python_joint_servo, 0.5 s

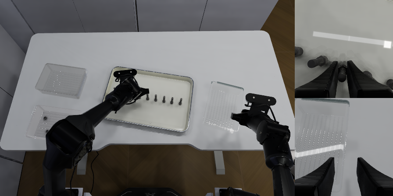R joints -12 67 -39 5 33 -5, 279 -356 121, 56 -12 -82, -21 -98 0, 29. L joints -36 116 -86 20 48 -55, 411 77 29, 38 9 -92, 15 -99 -3, 12. Camera -14 -14 869, 44 2 -90, 1 -100 -2
right.servo_j([-0.216, 1.165, -0.674, 0.082, 0.573, -0.085])
right.gripper.move(0.029)
left.servo_j([-0.626, 2.030, -1.506, 0.345, 0.844, -0.962])
left.gripper.move(0.012)

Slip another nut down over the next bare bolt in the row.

right.gripper.move(0.030)
left.servo_j([-0.628, 2.045, -1.531, 0.342, 0.857, -0.959])
left.gripper.move(0.027)
